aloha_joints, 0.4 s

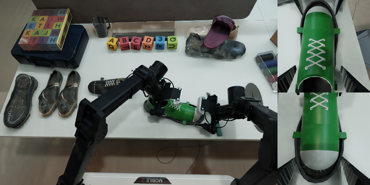R joints -4 103 55 -33 -44 -79, 324 -204 17, 14 69 -71, 98 -21 -2, 87. L joints -38 134 118 -61 25 63, 357 -61 55, -13 -46 -88, -97 23 3, 87. Camera -1 -4 853, 46 8 -88, 4 -100 -6
[-0.659, 2.332, 2.051, -1.068, 0.435, 1.106, 1.00, -0.067, 1.796, 0.956, -0.571, -0.769, -1.371, 0.99]

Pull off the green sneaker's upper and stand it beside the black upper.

[-0.669, 2.344, 2.043, -1.036, 0.434, 1.091, 1.00, -0.067, 1.795, 0.953, -0.567, -0.769, -1.369, 0.53]
